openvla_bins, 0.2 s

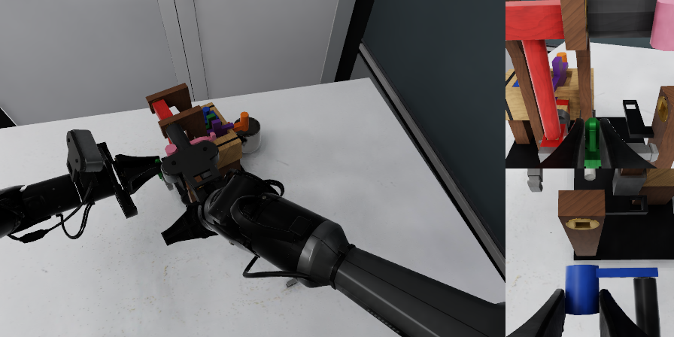R -71 73 518, -25 16 95, 86 -42 30, 21. L -183 -6 571, 82 -31 47, 54 70 -47, 10. Camera 646, 0 -58 -81

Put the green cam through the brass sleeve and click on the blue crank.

128 128 128 128 128 128 0 135 124 130 127 129 128 0
